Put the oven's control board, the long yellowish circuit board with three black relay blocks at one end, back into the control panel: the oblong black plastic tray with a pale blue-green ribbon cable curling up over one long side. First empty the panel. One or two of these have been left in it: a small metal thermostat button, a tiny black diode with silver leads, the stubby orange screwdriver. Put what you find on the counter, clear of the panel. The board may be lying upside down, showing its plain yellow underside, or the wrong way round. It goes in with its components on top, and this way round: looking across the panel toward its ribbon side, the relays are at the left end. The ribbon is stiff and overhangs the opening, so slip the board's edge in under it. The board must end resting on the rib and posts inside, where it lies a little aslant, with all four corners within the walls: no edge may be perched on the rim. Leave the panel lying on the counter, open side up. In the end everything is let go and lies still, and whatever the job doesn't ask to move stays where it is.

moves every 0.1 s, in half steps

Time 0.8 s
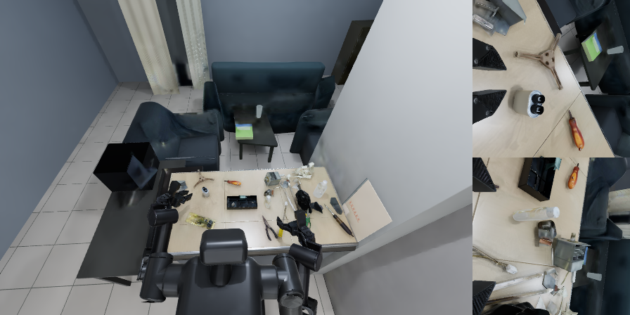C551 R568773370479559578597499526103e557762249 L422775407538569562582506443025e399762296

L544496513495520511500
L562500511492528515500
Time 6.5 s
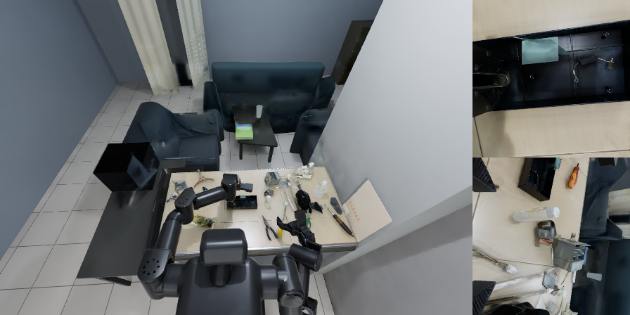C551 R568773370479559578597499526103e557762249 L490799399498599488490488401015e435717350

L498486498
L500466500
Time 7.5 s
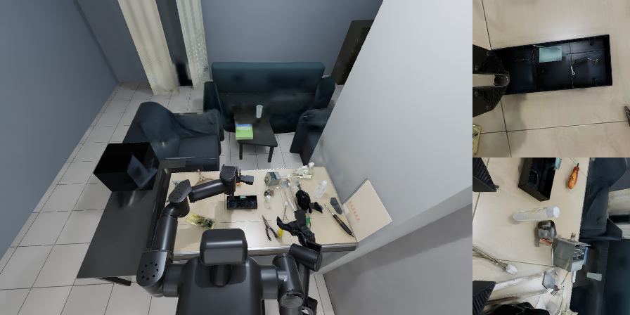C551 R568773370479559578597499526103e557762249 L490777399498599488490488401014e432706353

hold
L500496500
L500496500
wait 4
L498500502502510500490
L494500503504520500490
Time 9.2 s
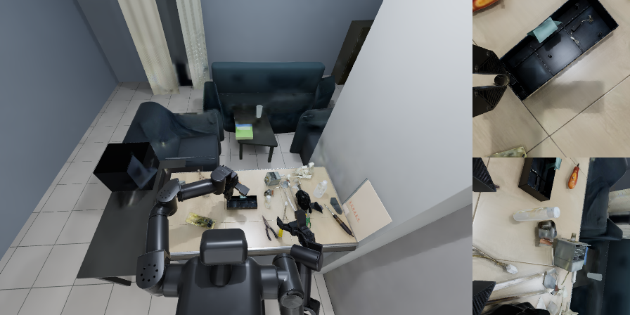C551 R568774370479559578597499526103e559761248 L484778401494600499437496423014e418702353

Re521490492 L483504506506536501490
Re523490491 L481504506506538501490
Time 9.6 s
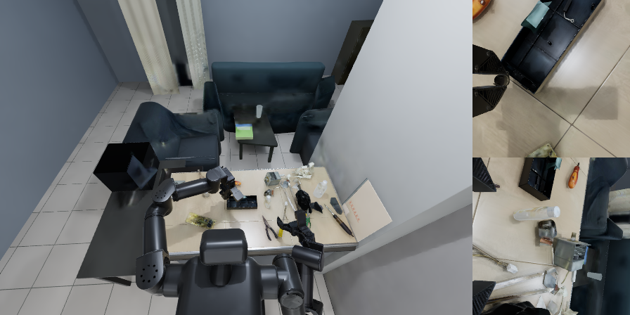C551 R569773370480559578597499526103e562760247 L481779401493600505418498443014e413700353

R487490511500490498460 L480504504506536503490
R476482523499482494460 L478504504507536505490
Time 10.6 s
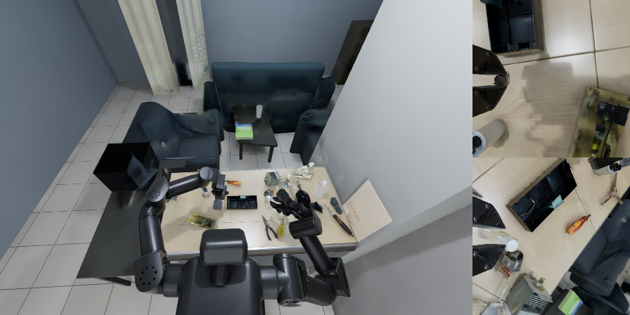C551 R551764386462571559571481568020e595745278 L470782402493598517401491507014e407696351

R458490537493470477500 L474506501501536506490e498502498
R460492537495472474500 L474504501501536506490e498502498
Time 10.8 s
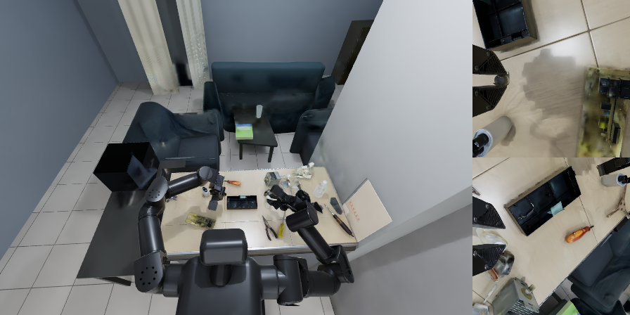C551 R545763390463577552559477577020e600737290 L467782401492598519404488524014e407696351

R458498535493472475500 L477506496498536504490
R459500533493472475500 L477506494499536506490
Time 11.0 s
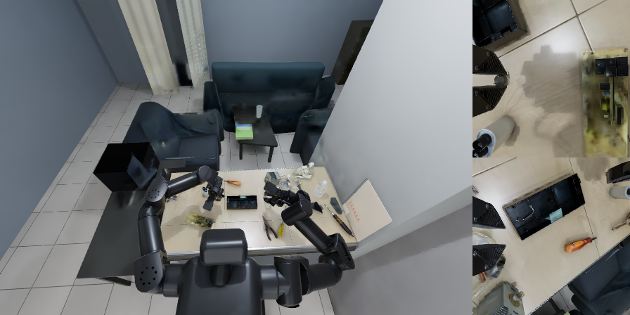C551 R541764393465582545548474584020e601731300 L464783401493598520408486537014e407695351

R463504532493474473500 L475506497499536508490
R465508530491476473500 L475508495497536508490
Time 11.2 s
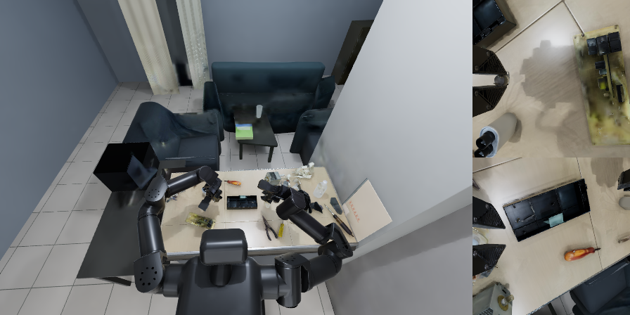C551 R537765396469587539537473589020e600725308 L461784400493598520415484550014e407695351

R465512526489476473500 L475506493495536507490
R464516524489476473500 L477504492494536505490
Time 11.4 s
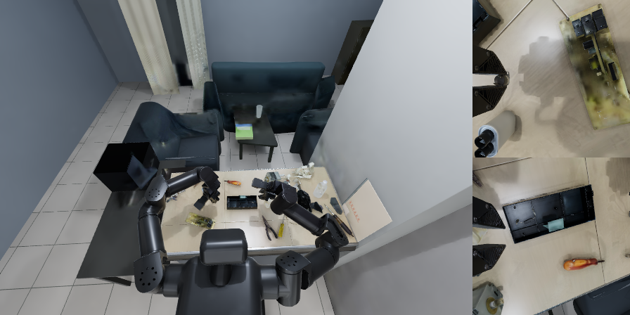C551 R533766398475591533527474593020e597721317 L458785399493598519423483561014e408694352

R466522522487478473500 L479504492494536505490
R470526519487480471500 L479506488491536505490
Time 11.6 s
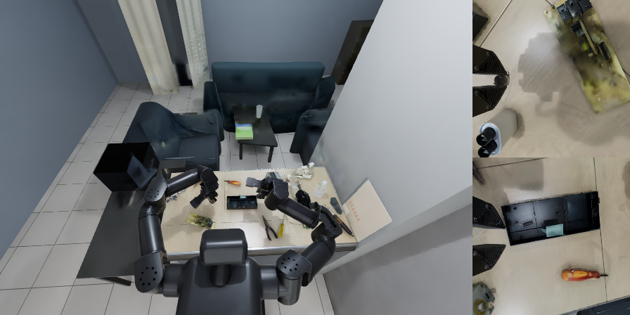C551 R530769400482595526516477596020e593717324 L455785399493598517433482572014e408694352

R472530515487480471500 L480514484488532503490
R473536511483480474500 L486518483490530503490
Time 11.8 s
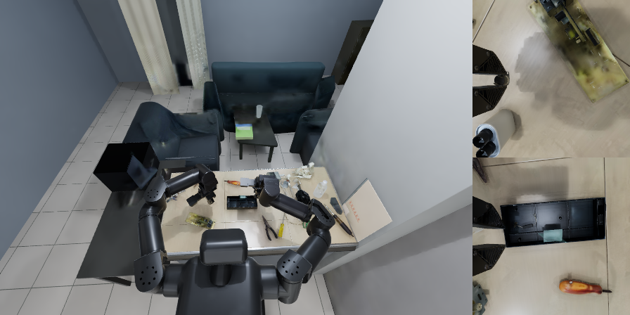C551 R527772401490598519507481598020e587714331 L453787398493599515442484580014e408695352

R481540508483482476500 L490532483490524503490e500484500
R487536508485486477500 L494536487492514501490e504478502
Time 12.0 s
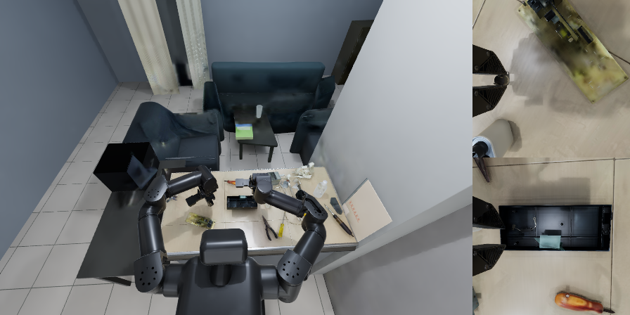C551 R525775402496599515500485599020e583712335 L453790396495599512447488584014e408694352

R490528503488490483500 L484526498498510504490
R492522503491492489500 L492522501
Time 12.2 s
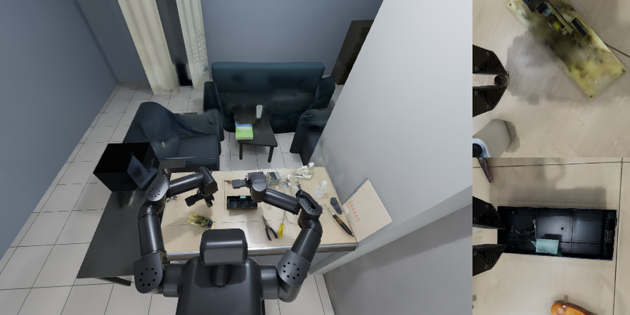C551 R524779402504600509494491599020e578711339 L452793396494599512450487586014e408693352

R496520500493496493500 L498522498
R496518500493496495500 L500522496e510488503
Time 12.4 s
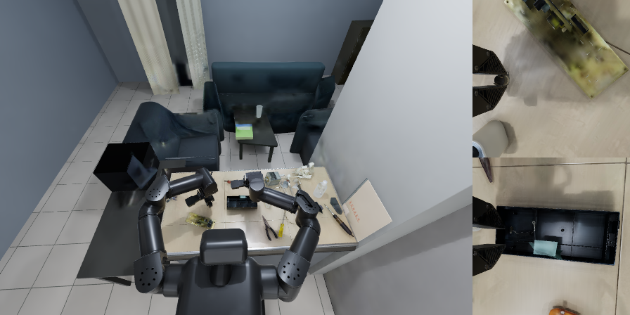C551 R523780402507600507492494599020e576710340 L452795396495599511450488586014e408693352

R496516498493496495500e485482512 L500520496e510482503
R498512500496498496500e487480511 L492510503
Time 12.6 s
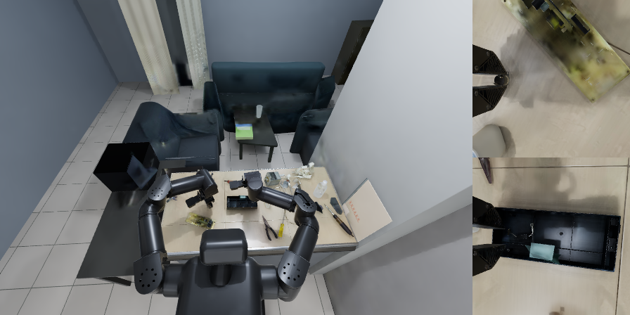C551 R522782402509600505490496599020e574709341 L452797396494599511450487586014e409692352

R500508502498498496500 L498510500
R498510500496498496500 L500512498
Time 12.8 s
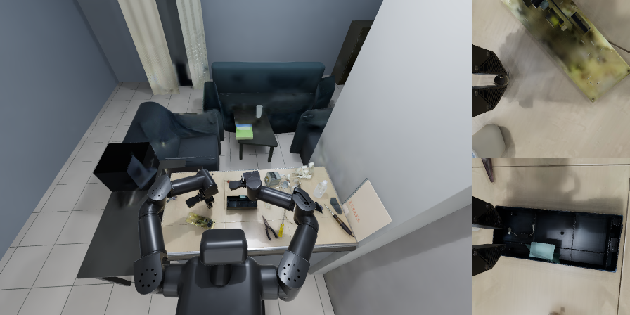C551 R522782402511599504489497599020e573708342 L452797396494599512451487586014e409692352

R498512498496498496500 L498514496
R498510500 L498512498e508494501
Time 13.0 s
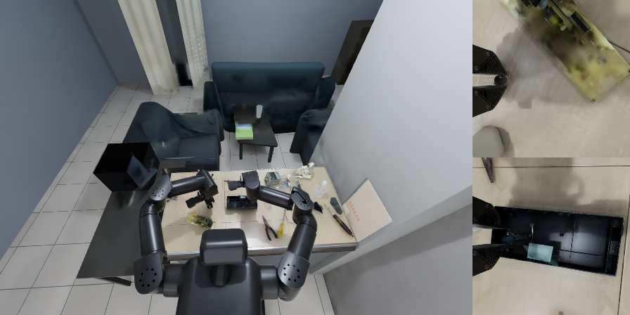C551 R522783402512599503488498599020e571708343 L452799396494599511450487586014e409692352

R500508500 L500508498498502500516e508490501
R500506500e498490502 L498500500500502502516
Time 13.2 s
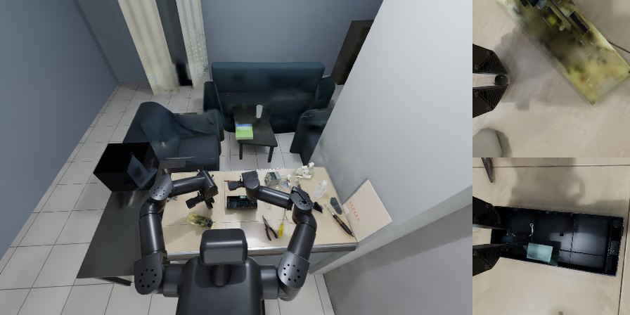C551 R522784402512599503488499599020e571708343 L451799396494599511451488586019e410692352

R500504498e498490502 L498500502500500500513
L500502500500500500506
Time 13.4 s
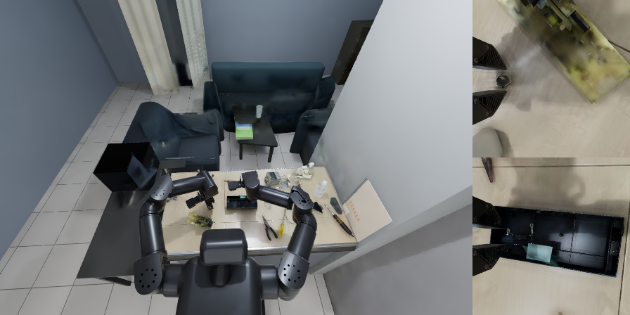C551 R522784402512599503488498599020e571707343 L451799396494599511451488586028e410691352

hold
R500504500
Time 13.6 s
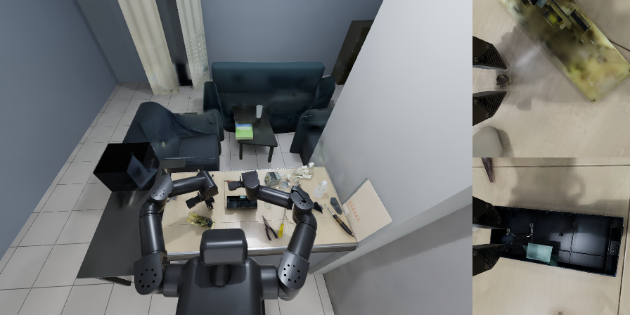C551 R522784402512599503488498599020e571707343 L451799396494599511451487586029e410691352

hold
hold
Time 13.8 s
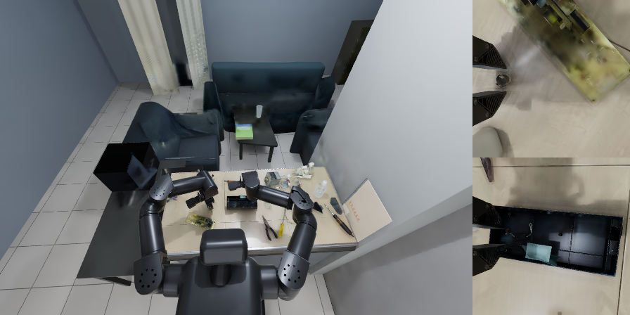C551 R522784402512599503488498599020e571707343 L451799396494599511451487586029e410691352

hold
hold
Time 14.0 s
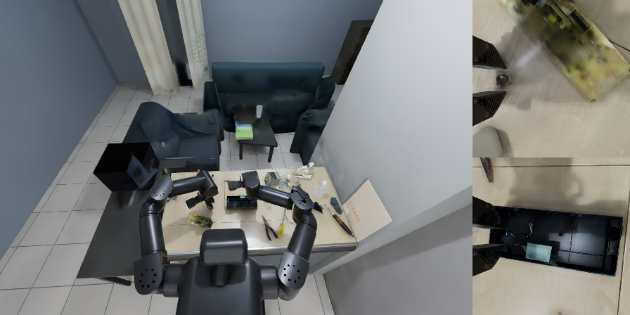C551 R522784402512599503488498599020e571707343 L451799396494599511451487586029e410691352

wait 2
R494510497 L500484500
R485520496498502498500 L500468500
